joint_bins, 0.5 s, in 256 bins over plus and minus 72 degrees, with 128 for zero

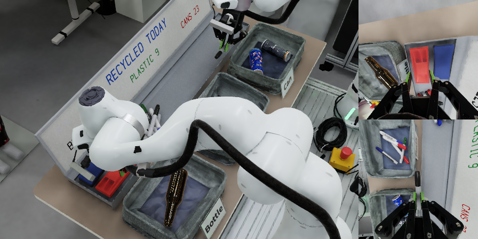R joints 33 -5 -10 -122 12 124 -76, 512 -178 179, 5 23 -97, 100 5 6, 14. L joints -23 12 28 -111 -8 119 -81, 586 408 99, -7 0 -100, 100 -2 -7, 56. Camera 98 865 1199, 30 -52 -80, -86 -51 1

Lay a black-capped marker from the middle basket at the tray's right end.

117 146 118 148 121 118 115 0 128 128 128 128 128 128 128 162
